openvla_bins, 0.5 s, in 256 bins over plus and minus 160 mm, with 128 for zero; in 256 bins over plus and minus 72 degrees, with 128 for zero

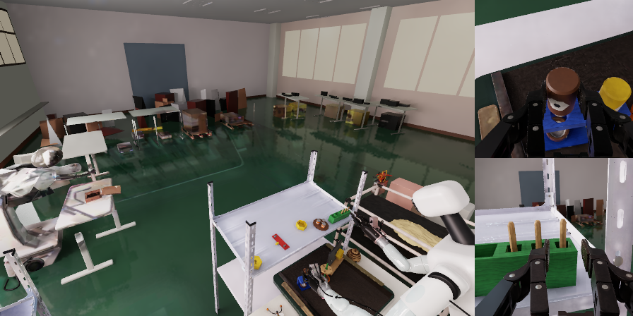R 846 404 1668, -33 -54 77, 94 -11 33, 33. L 437 735 1465, -15 8 99, 98 -9 15, 32. Camera 1421, 0 -91 -42

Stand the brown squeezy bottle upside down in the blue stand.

128 128 128 128 128 128 87 128 134 131 128 128 128 0
